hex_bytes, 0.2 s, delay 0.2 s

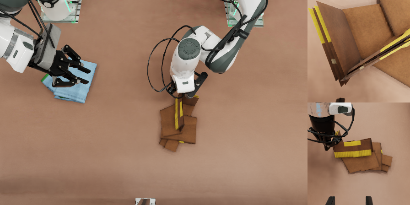R -220 657 309, 69 72 -8, -9 -3 -100, 37. L 101 946 388, -1 100 3, -59 2 -80, 0. Camera 1040, 0 95 32, 100 0 0

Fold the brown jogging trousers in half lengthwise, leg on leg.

8008008008008008009788FE7EB7F47FE7F7810FFD
